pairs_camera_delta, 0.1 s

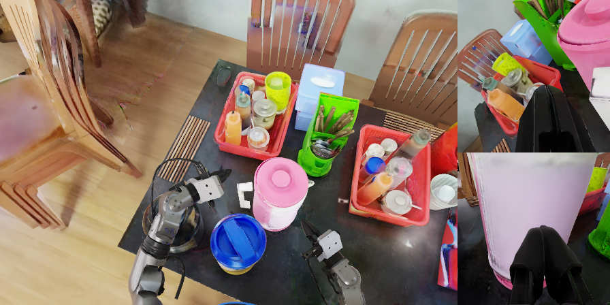R 200 186 930, -55 -72 43, 83 -52 19, 0. L -3 49 884, 77 -43 46, 42 90 15, 0. Camera 1079, -1 -44 -90

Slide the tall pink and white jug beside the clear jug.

R: position x=+7 y=-19 z=-9 rotation rx=+2.6 ry=-0.3 rz=-0.4 | L: position x=+16 y=-11 z=+28 rotation rx=-9.5 ry=-0.4 rz=-0.4
